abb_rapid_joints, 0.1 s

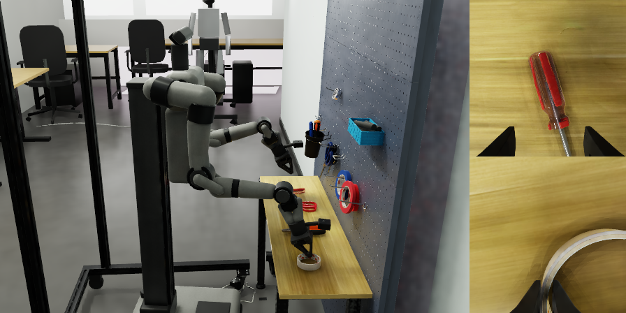R joints 9 5 4 -99 2 65 0, 503 -237 22, 40 -4 -92, -8 -100 0, 7. L joints 22 19 16 -130 16 75 -4, 449 307 116, 51 4 -86, 8 -100 0, 39. Torso joints 640. Base. Camera 361 -1696 907, -7 94 -34, 100 8 0
T_ROB_R: MoveAbsJ [9.3,4.8,4.1,-98.7,2.2,64.8,-0.3], vmax, fine, tool0;
T_ROB_R: g_MoveTo 6.7;
T_ROB_L: MoveAbsJ [22.0,19.5,15.6,-130.3,15.8,75.4,-3.7], vmax, fine, tool0;
T_ROB_L: g_MoveTo 39.3;
Set_torso [640.0];
Set_base [0.0,0.0,0.0];

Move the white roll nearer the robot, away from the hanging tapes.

T_ROB_R: MoveAbsJ [9.2,4.6,4.1,-98.6,2.2,64.8,-0.8], vmax, fine, tool0;
T_ROB_R: g_MoveTo 0.0;
T_ROB_L: g_MoveTo 39.5;
Set_base [-0.3,0.1,0.0];
